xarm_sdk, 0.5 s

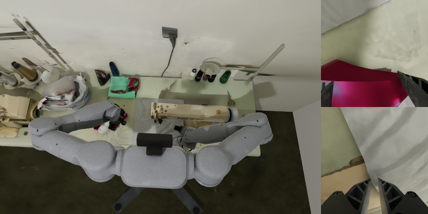R 240 -152 17, 41 9 -91, 28 94 22, 9. L 258 268 24, 0 0 -100, -91 42 0, 83. Camera -17 -23 1211, 31 2 -95, 4 -100 -1
right.set_servo_cartesian([239.9, -151.7, 17.5, 166.6, 21.2, 158.6])
right.set_gripper_position(89)
left.set_servo_cartesian([258.3, 268.5, 24.1, 179.8, 0.1, -114.9])
left.set_gripper_position(850)

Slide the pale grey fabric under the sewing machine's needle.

right.set_servo_cartesian([243.2, -166.7, 17.6, 167.0, 21.3, 158.4])
right.set_gripper_position(0)
left.set_servo_cartesian([258.1, 268.5, 24.2, 179.7, 0.1, -114.9])
